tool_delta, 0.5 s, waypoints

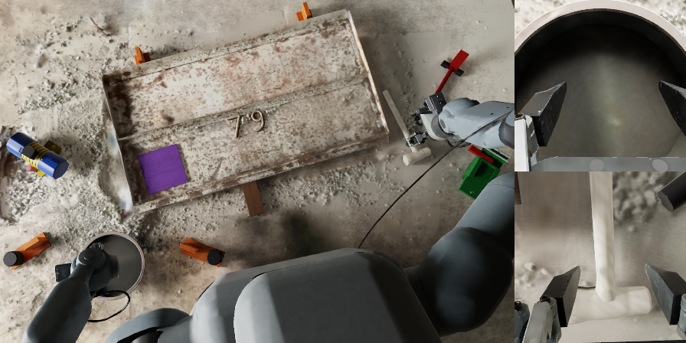R 529 1291 314, 0 100 1, 93 -1 37, 60. L -485 1253 -81, -31 95 -2, -13 -3 99, 79. Camera 1331, 0 99 16, 100 0 0

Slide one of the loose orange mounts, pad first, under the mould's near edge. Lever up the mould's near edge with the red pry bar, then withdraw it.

R517512460492516531501 L556507487481515528501
